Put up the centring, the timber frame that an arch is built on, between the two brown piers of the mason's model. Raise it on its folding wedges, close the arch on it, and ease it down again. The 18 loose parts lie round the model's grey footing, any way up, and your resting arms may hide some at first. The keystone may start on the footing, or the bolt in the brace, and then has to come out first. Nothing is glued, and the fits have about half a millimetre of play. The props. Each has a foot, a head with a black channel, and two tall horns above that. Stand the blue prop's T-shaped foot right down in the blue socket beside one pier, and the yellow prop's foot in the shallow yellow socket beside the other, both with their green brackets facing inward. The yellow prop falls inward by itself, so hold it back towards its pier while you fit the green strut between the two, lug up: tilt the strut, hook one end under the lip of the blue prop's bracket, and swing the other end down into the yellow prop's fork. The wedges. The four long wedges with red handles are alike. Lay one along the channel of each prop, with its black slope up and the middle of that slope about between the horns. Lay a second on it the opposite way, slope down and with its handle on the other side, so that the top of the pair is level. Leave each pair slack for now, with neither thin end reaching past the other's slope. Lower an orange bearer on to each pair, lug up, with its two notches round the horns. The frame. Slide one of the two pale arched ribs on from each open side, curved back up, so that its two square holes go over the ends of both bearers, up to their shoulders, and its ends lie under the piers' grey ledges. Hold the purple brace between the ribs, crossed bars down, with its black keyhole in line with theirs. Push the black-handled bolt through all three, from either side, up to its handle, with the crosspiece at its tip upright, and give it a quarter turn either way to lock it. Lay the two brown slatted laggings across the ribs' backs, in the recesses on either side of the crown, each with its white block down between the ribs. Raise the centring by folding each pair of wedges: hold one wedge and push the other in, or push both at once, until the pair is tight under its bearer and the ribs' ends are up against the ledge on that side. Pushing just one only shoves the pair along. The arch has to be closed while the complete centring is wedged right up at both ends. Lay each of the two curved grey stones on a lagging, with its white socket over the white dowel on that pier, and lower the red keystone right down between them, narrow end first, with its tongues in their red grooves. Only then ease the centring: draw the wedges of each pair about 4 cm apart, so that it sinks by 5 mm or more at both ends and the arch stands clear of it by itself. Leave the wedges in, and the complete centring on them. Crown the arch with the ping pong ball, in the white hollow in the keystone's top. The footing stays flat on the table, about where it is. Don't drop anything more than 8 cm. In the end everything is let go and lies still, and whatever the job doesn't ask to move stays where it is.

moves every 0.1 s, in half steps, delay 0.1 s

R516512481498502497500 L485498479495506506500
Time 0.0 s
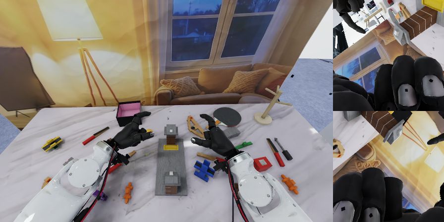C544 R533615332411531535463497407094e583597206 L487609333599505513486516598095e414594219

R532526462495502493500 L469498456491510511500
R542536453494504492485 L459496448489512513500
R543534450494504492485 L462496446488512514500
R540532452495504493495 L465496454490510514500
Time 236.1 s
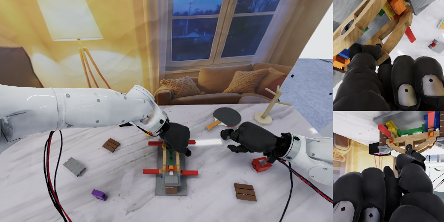C544 R554606317438578511537540416018e616527244 L512621321501600499600499497011e431534277

hold
hold
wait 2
L500492500
L497482500
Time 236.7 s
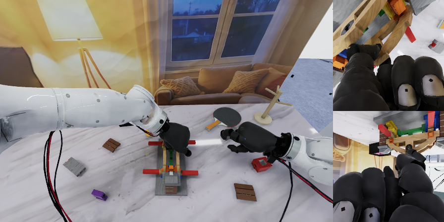C544 R554606317438578511537540416018e616527244 L512621321501600499600499497014e431534277

L499472498
L499468498
L499460496
L498454497
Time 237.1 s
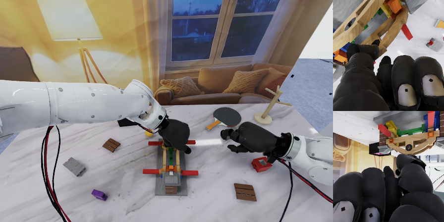C544 R554606317438578511537540416018e616527244 L511615320500600499600500498014e429531277

L499470498
L500488500
L500500497
L502500499
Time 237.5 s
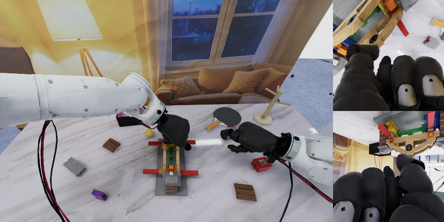C544 R554606317438578511537540416018e616527244 L511611321501600499600499497014e424528275

hold
L475500489495488496500
L448500478491474494500
L431504475490470493500
L433504471489470491500
L452504478491478494500
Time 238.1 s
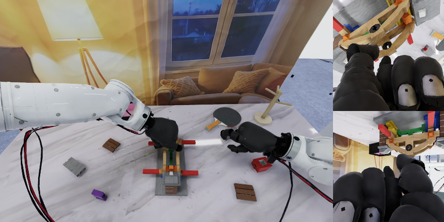C544 R554606317438578511537540416018e616527244 L501612317506600494599495515014e414528271

L452506478491480494500
L443506474490474493500
L449508480492478496500
L452508478493478493505
